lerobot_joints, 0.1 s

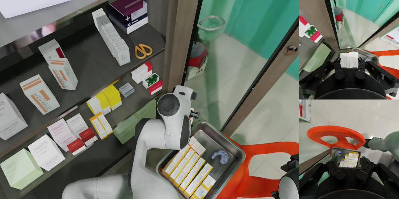R joints 43 -46 -27 -126 -18 84 67, 335 -230 469, -1 1 -100, -100 1 1, 85. L joints 43 -49 -54 -152 -58 136 -29, 461 142 308, 48 -5 -88, 18 -97 16, 50. Camera 19 31 1164, 41 28 -87, 57 -82 0
{"right_j1.pos": 43.0, "right_j2.pos": -46.0, "right_j3.pos": -26.7, "right_j4.pos": -126.4, "right_j5.pos": -18.4, "right_j6.pos": 84.0, "right_j7.pos": 67.0, "right_grip.pos": 100, "left_j1.pos": 42.9, "left_j2.pos": -49.2, "left_j3.pos": -53.6, "left_j4.pos": -151.7, "left_j5.pos": -57.9, "left_j6.pos": 136.2, "left_j7.pos": -29.2, "left_grip.pos": 59}

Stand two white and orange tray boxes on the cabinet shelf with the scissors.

{"right_j1.pos": 43.0, "right_j2.pos": -46.0, "right_j3.pos": -26.7, "right_j4.pos": -126.4, "right_j5.pos": -18.4, "right_j6.pos": 84.0, "right_j7.pos": 67.0, "right_grip.pos": 100, "left_j1.pos": 45.4, "left_j2.pos": -61.3, "left_j3.pos": -45.4, "left_j4.pos": -150.7, "left_j5.pos": -47.7, "left_j6.pos": 123.8, "left_j7.pos": -44.0, "left_grip.pos": 12}
